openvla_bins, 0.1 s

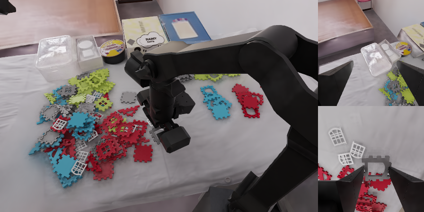R 3 72 531, -2 64 77, 44 70 -56, 43. L -432 -261 499, 9 -17 98, 99 12 -7, 86. Camera 501, 1 -63 -77

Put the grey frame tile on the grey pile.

128 122 127 129 126 126 95 128 128 128 128 128 128 255
